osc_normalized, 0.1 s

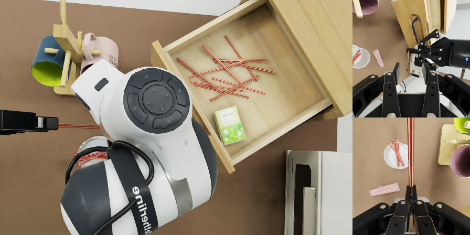R 597 -74 318, -4 23 -97, 100 7 -3, 3. L 590 29 387, 6 -83 -55, 3 -55 84, 44. Camera 553 -140 1010, 10 -8 -99, 5 -99 9

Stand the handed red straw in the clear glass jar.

[-0.001, 0.002, 0.001, 0.000, 0.000, 0.000, 1.00, -0.002, -0.015, -0.010, 0.000, 0.000, 0.000, -0.02]
